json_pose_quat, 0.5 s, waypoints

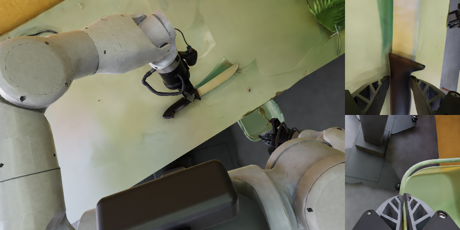R 67 -339 -100, 29 33 -90, 93 14 35, 2. L 261 -122 23, -50 -26 -82, -79 -26 56, 29. Camera 105 -20 812, 15 -5 -99, -33 -95 0
{"right": {"position": [0.067, -0.339, -0.100], "rotation": [0.008, 0.616, 0.756, 0.224], "gripper": 0.002}, "left": {"position": [0.261, -0.122, 0.023], "rotation": [0.262, 0.781, -0.550, -0.138], "gripper": 0.029}}

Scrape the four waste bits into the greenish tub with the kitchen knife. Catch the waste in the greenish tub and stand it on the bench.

{"right": {"gripper": 0.000}, "left": {"position": [0.190, -0.137, 0.023], "rotation": [0.257, 0.779, -0.552, -0.151], "gripper": 0.000}}
